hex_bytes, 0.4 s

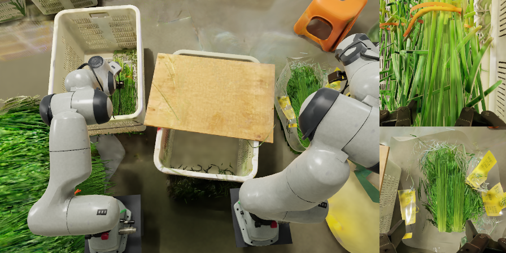R 618 988 533, -2 98 20, 100 1 7, 88. L -432 1370 684, -2 99 10, 100 1 10, 55. Camera 1526, 0 95 32, 100 0 0

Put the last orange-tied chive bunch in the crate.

80080080080080080001F7B37F3A5C80D804804D45
